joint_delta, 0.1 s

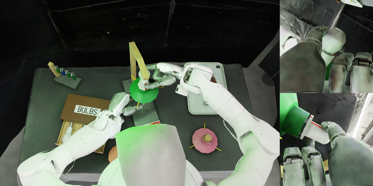R joints 69 -44 24 88 -50 26 1, 460 3 326, -42 85 -31, -90 -37 20, 30, tips -49 -75 198, -46 -115 198, -26 -78 97, -6 -80 91, 13 -86 81. L joints 40 -42 21 95 -92 -34 -2, 460 9 160, 29 -86 -43, 94 18 27, 44, tips -49 71 197, -49 127 198, -25 79 97, -4 81 92, 15 86 82. Camera 48 38 1169, 40 -2 -92, -3 -100 0

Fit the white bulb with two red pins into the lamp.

R491488504524505471480487t500500500i500500500m500500500l500500500 L500499500500500499501484t500499500m500500500l500500500
